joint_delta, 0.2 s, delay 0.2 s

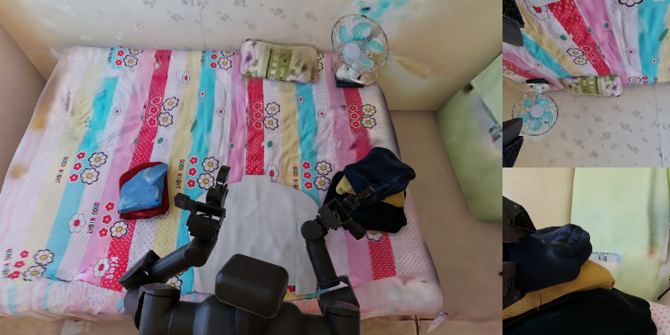R joints -20 -15 22 -90 -89 -72 -36, 555 -459 197, 61 -76 -24, -13 20 -97, 19. L joints -19 34 -38 -143 95 -43 69, 498 126 357, 93 -17 -34, 33 -7 94, 82. Camera -2 12 1325, 49 3 -87, 9 -100 2

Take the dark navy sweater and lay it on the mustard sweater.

R500498501509495495494539 L500500500500500500500501
